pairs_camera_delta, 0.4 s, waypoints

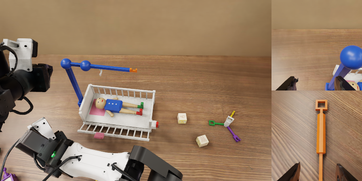R -297 181 690, -44 0 90, 77 -51 38, 38. L -270 -61 572, 7 -40 91, 100 2 -6, 37. Camera 703, -4 -60 -80

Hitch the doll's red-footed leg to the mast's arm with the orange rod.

R: position x=-7 y=+1 z=+29 rotation rx=+0.0 ry=+1.6 rz=+0.0 grip=+1 | L: rotation rx=+0.0 ry=+0.1 rz=-0.1 grip=+1
